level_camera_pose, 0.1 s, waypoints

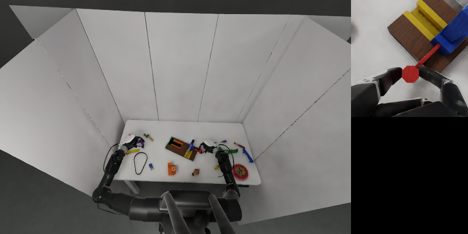R 231 1146 572, -47 87 -15, -34 -2 94, 19, tips -7 130 176, -6 170 176, -9 119 109, -35 125 113, -59 129 105. L -247 1044 582, 71 70 5, 13 -20 97, 30, tips 8 123 181, 8 176 179, 12 121 112, 39 124 115, 64 129 106. Camera 1200, 1 77 64, 100 -1 0
R558787393453587485466498594019t500500500i500500500m500500500r500500500l500500500 L438761396571570505513480597030t500500500i500500500m500500500r500500500l500500500

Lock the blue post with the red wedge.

R557787394453587485466498594000 L438761396571570505513480597034i500498500
